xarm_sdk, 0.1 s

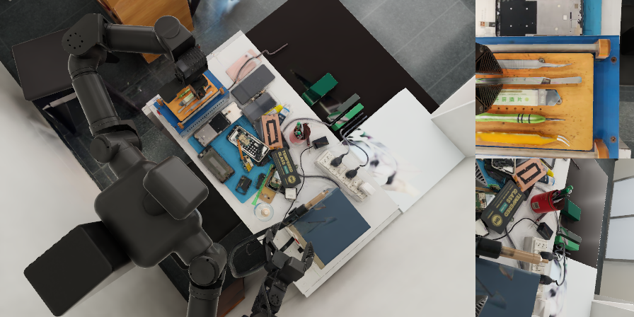R 263 -323 273, 76 25 -60, 30 -95 -2, 103. L 320 260 132, -5 0 -100, -3 100 0, 10. Camera 190 -130 1224, 8 10 -99, 77 -64 0
right.set_servo_cartesian([263.1, -323.0, 273.0, -178.0, -53.2, 15.8])
right.set_gripper_position(850)
left.set_servo_cartesian([320.0, 260.4, 132.5, 180.0, -2.8, -178.1])
left.set_gripper_position(78)

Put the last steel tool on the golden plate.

left.set_servo_cartesian([318.8, 260.4, 126.9, 180.0, -3.1, -178.1])
left.set_gripper_position(0)
